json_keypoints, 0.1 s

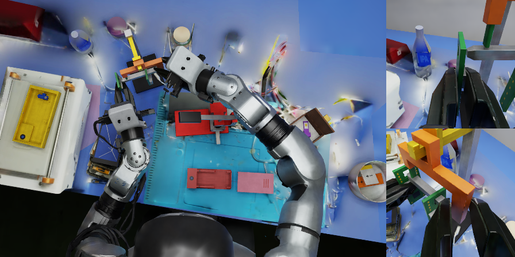R 385 81 189, 40 83 -39, 90 -43 1, 16. L 351 172 143, 96 29 -6, 29 -96 0, 7. Camera 159 8 873, 14 0 -99, 4 -100 1
{"right": {"points": [337.8, -18.8, 236.2, 369.3, 88.5, 189.2, 401.7, 73.1, 189.4]}, "left": {"points": [236.4, 137.5, 150.5, 355.0, 158.9, 142.9, 347.3, 184.6, 142.9]}}

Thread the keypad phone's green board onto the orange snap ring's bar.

{"right": {"points": [337.8, -18.8, 236.2, 376.4, 85.1, 189.2, 394.5, 76.5, 189.3]}, "left": {"points": [239.5, 129.5, 150.6, 357.1, 154.1, 143.2, 351.4, 173.2, 143.1]}}
